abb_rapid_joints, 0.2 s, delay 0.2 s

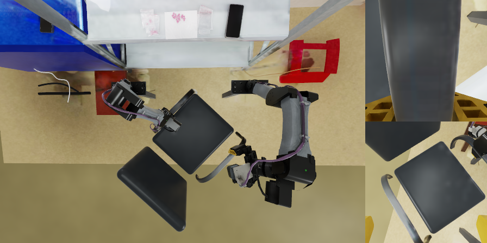R joints 167 107 129 -91 31 57, -349 -187 249, -18 58 -79, 97 24 -5, 93. L joints -127 114 50 -27 0 97, -170 131 -143, 1 1 -100, 69 72 1, 32. Camera -123 -5 866, -8 4 -100, -1 -100 -4
T_ROB_R: MoveAbsJ [166.5,106.9,129.2,-90.7,31.5,57.2], vmax, fine, tool0;
T_ROB_R: g_MoveTo 93.0;
T_ROB_L: MoveAbsJ [-127.0,113.9,50.0,-26.9,-0.2,97.0], vmax, fine, tool0;
T_ROB_L: g_MoveTo 31.6;

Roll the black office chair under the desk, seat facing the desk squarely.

T_ROB_L: MoveAbsJ [-130.2,103.6,33.7,-20.7,-0.1,71.7], vmax, fine, tool0;
T_ROB_L: g_MoveTo 0.0;
